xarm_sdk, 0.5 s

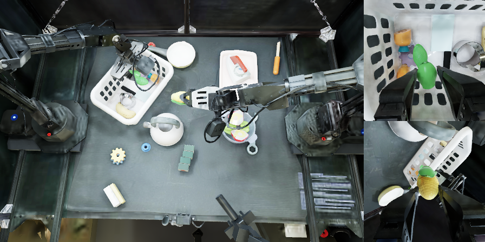R 53 -4 183, 26 68 -69, -32 73 60, 30. L 188 190 79, -8 -17 -98, -87 49 -2, 30. Camera -279 -2 925, 32 2 -95, 2 -100 -1
right.set_servo_cartesian([52.6, -3.7, 183.5, 139.0, 23.8, -176.2])
right.set_gripper_position(418)
left.set_servo_cartesian([188.2, 190.3, 78.6, -179.1, -10.5, -119.4])
left.set_gripper_position(416)

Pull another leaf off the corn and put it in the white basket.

right.set_servo_cartesian([52.7, -3.8, 183.5, 139.0, 23.9, -176.2])
right.set_gripper_position(0)
left.set_servo_cartesian([184.1, 193.7, 54.0, -179.8, -10.1, -120.0])
left.set_gripper_position(0)
